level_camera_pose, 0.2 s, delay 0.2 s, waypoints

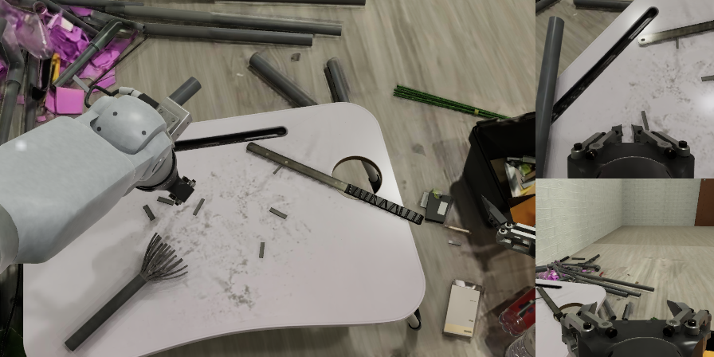R 345 852 463, -38 26 88, 92 -1 40, 97. L -138 944 501, 8 96 28, 80 10 -59, 13. Camera 981, 0 87 49, 100 0 0
R586713366462526588592499540097 L466736375508596528580510441013

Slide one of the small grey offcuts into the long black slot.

L470737368510597523591500459019
